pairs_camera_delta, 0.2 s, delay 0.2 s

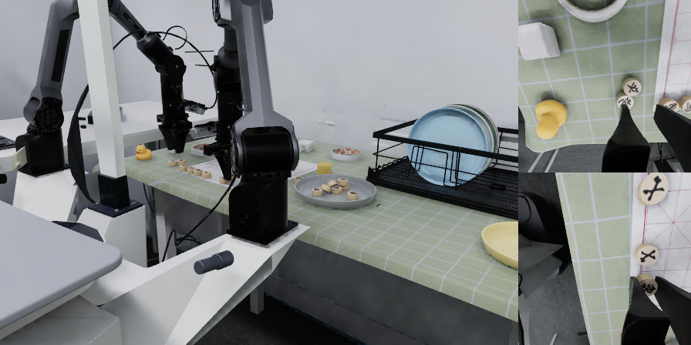R -66 3 1108, 0 96 29, 73 -20 65, 23. L -229 -70 1269, 0 95 31, 67 23 -70, 33. Camera 372, 0 -95 -30

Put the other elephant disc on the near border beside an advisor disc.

R: position x=+1 y=+11 z=+5 rotation rx=+1.0 ry=-0.1 rz=+0.5 grip=-7 | L: position x=-10 y=+9 z=+12 rotation rx=-0.4 ry=+10.9 rz=+3.6 grip=-1
